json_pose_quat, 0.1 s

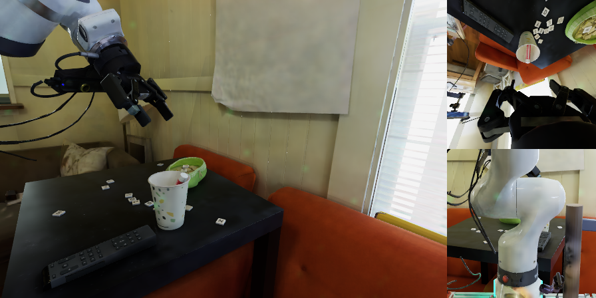R 433 -65 231, 23 -59 -77, 93 37 0, 88. Camera 132 -439 301, 79 56 -26, 58 -81 4
{"arm": {"position": [0.433, -0.065, 0.231], "rotation": [0.280, 0.528, 0.779, -0.192], "gripper": 0.088}}

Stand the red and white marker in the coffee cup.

{"done": true}
